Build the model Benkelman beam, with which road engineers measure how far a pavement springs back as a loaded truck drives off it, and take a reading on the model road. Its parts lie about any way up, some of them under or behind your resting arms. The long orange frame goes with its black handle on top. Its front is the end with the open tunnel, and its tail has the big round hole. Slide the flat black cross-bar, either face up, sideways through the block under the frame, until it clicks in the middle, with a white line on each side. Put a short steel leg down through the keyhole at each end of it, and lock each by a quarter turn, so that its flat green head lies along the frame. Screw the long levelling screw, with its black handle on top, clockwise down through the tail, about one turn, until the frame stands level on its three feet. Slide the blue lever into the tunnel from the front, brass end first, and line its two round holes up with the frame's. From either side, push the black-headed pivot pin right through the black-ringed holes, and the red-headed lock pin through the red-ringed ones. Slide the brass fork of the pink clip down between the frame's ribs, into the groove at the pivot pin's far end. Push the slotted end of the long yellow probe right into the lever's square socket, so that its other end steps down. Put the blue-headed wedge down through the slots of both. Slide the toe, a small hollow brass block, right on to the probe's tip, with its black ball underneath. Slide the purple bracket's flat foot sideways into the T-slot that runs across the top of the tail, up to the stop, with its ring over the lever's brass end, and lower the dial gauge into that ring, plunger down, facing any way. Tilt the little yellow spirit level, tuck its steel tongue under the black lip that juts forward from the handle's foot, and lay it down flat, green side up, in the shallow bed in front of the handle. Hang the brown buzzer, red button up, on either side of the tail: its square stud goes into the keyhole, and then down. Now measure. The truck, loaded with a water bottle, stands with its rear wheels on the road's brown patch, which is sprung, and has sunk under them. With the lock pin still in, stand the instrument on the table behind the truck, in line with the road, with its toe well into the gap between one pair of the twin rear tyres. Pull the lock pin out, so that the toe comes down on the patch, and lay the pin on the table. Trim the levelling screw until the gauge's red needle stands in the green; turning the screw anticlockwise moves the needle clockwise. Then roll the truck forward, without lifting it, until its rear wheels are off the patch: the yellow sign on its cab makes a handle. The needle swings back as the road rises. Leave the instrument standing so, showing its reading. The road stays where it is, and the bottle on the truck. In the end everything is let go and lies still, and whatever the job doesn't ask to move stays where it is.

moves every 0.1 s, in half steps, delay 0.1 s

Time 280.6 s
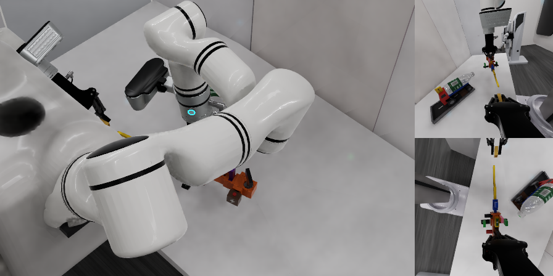C549 R501720424515599500546493588008e522642384 L447725455576555465451513414010e352648455

L523496483492496500490
L520496491
L512498497
L504500502
hold
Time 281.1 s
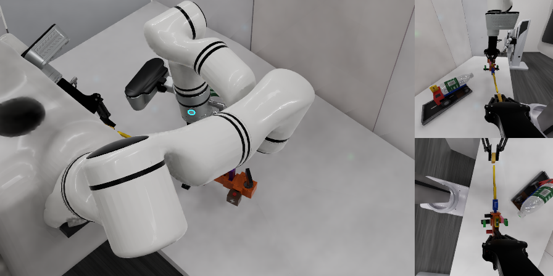C549 R501720424515599500546493588008e522642384 L451724451577553464454507412010e353649455

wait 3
L502500502
L502500500
L504500500
L504500498
L506500496
L508500494
L512498493
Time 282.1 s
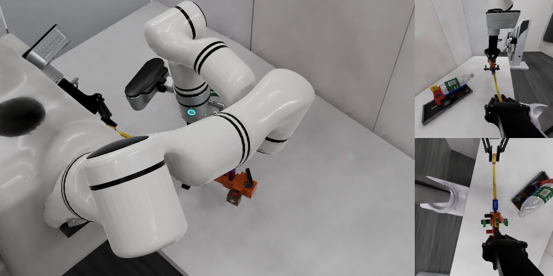C549 R501720424515599500546493588008e522642384 L451725452577554465454507411010e353649455

L512498491
L512500491
L512500491
L512498491
L512498491
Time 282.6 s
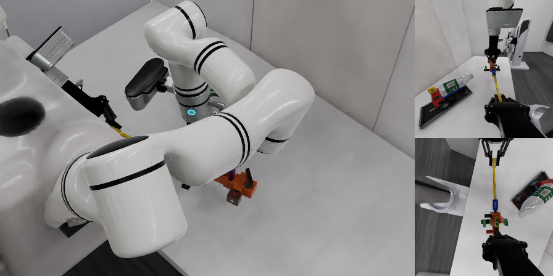C549 R501720424515599500546493588008e522642384 L454725450577554465454507411010e354649456

L512500493
L512500493
L510498493
L508498494
L504500496
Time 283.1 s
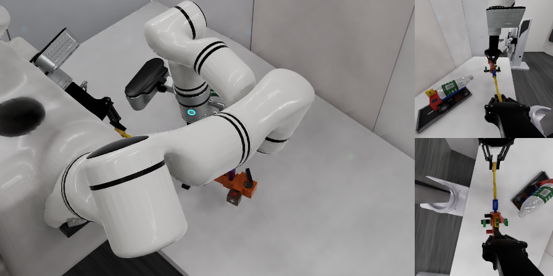C549 R501720424515599500546493588008e522642384 L456725449577554465454507412010e355650456

L502500496
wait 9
L500498500500498500514
hold
hold
L496502504500500500495
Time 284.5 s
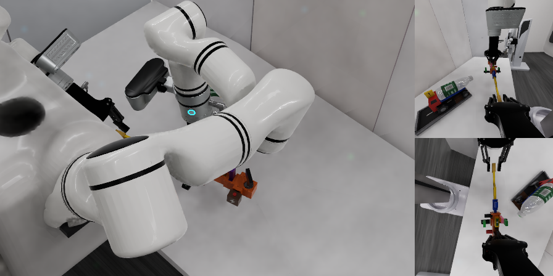C549 R501720424515599500546493588008e522642384 L457724448577553465454507411022e355650456

L492498506500500500493
L490492509500500500495
L477484511
L467478516
L471482514
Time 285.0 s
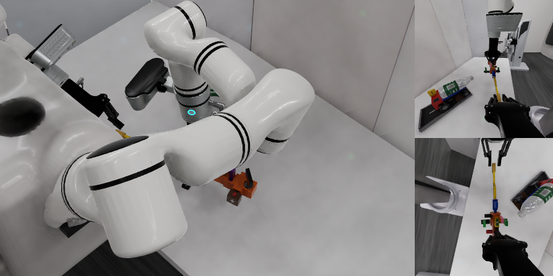C549 R501720424515599500546493588008e522642384 L454722450577553464454507411016e353648456

L478486509
R506508492498510500493 L488494505
R509514484498518500493 L496498502
R520528465496534500493
R528536453494546502493
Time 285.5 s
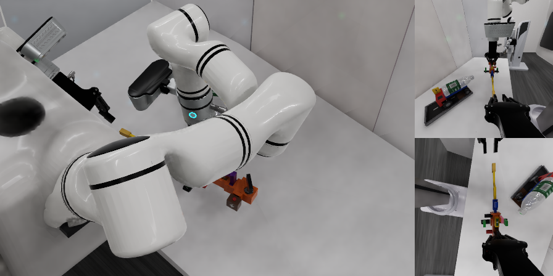C549 R502722422514599498555494583008e523644382 L450720451577553464454507411016e351646455

R533542444492552502493
R535542446494554500493
R535540446494554500493
R533540444494554502493
R530538452494550502493 L512518491502504508500
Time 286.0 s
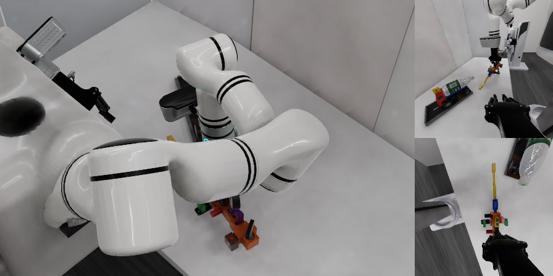C549 R509732410509599488587499549008e526651373 L450720452577553464454507411016e353646456

R528538460494546502493e500532462 L525536483505510516500
R513528489498528500493e489524487 L544554470509520526500
R500520508498514500493 L556570465512526531500
R487514527 L564572465516530531500
R490510533 L566572465516530531500
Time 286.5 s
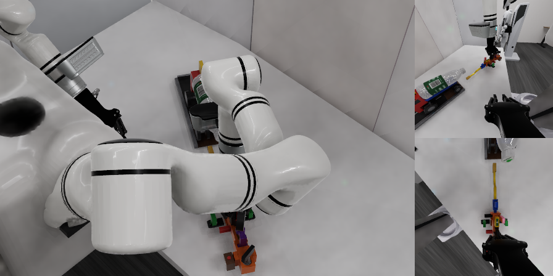C549 R514739406504598483597500523008e525656369 L458734445558570459443498418016e366645469

R488510533 L557556471511526523500e632516541
R490510531 L547542476509520518500e607520514
R491506522 L521524481503512510500
R493502516 L511504487500508500500
R496502508
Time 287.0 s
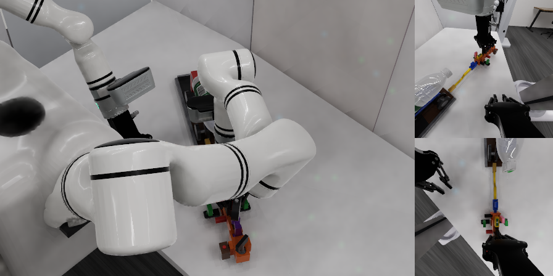C549 R512741412503599483597501523008e521656375 L468745439538581456431493428016e392648478

R498500502
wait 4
R500502498
hold
R498502502
R498504504
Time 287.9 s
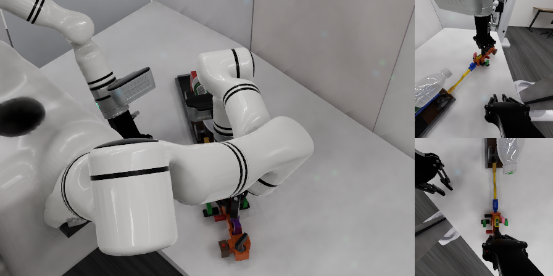C549 R512741413504599483597500523008e521655375 L468745439538581456431493428016e392648478

R497504510
R495504516
R495502518
R493502520
R495502518
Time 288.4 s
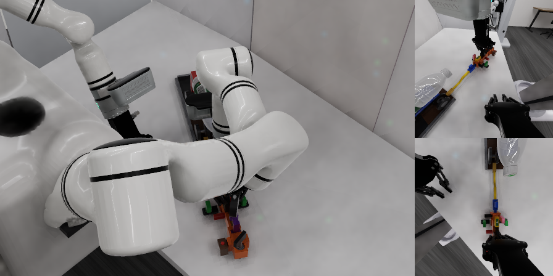C549 R511742415504598482597501523008e519655378 L468745439538581456431493428016e392648478

R493502518e499486514
R493504516e501484512
R497502516
R503502510
R498502508
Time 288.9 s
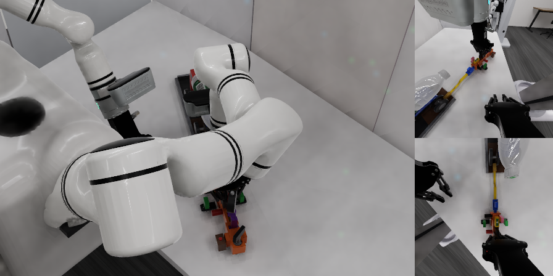C549 R510743418503598483597501523008e518653381 L468745439538581456431493428016e392648478

R496502506
R496500506
R496500506
R496500506
R496500506
R498500504
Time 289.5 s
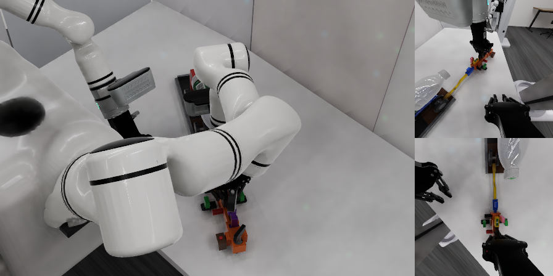C549 R510743418504598483597500523008e517652381 L468745439538581456431493428016e392648478

hold
hold
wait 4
R500500500500498500514
hold
hold
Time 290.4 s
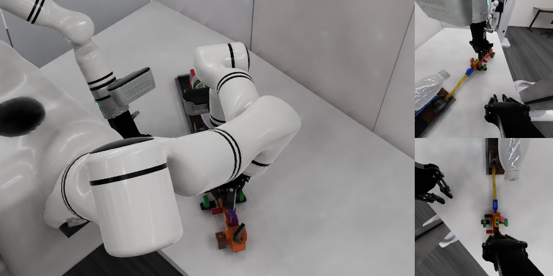C549 R510743419503599483597501524014e517652381 L468745439538581456431493428016e392648478

R500498498500500500495
R500492498500500500493
R502486498498500500495
R504472502
R502458506
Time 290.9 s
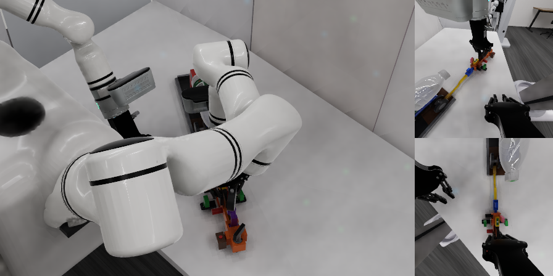C549 R509741419503598483597501524014e518651382 L468745439538581456431493428016e392648478

R502464506
R502474504
R502478502e510480503 L496494504
R502476504e512478503 L492486508
R504464508502494498500 L489470517498496502500
